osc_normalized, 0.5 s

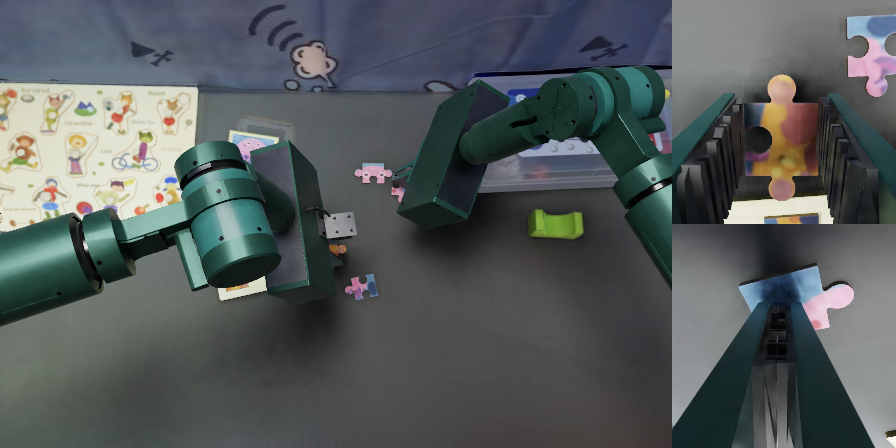R 489 -98 22, 15 33 -93, -93 38 -2, 2. L 388 2 41, 3 -28 -96, -99 -16 1, 28. Camera 221 -8 714, 28 0 -96, 0 -100 0

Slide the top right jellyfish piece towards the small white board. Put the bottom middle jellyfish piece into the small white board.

[-0.110, 0.145, 0.008, 0.012, -0.019, 0.118, 0.96, -0.158, 0.516, -0.034, 0.000, -0.038, 0.094, 0.41]
